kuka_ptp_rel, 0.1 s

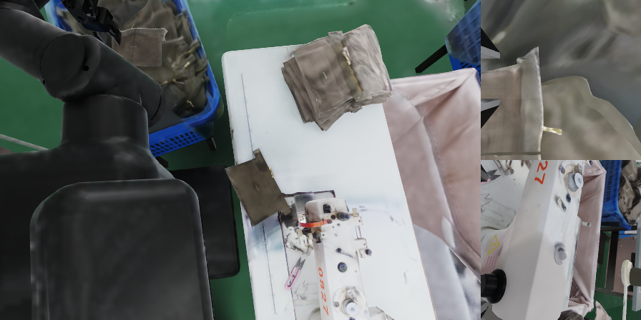R joints 54 -9 -42 -159 -23 47 30, 260 -328 215, 80 21 -57, 27 -96 1, 107. L joints 68 36 59 -59 75 64 -11, -221 671 10, 0 -1 -100, 97 -26 0, 43. Camera 161 40 834, 2 18 -98, 99 -11 0

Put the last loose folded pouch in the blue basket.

L: PTP_REL {A1 1.77, A2 -1.13, A3 2.85, A4 -3.33, A5 2.58, A6 2.40, A7 3.06}
L: GRIP(43.7)
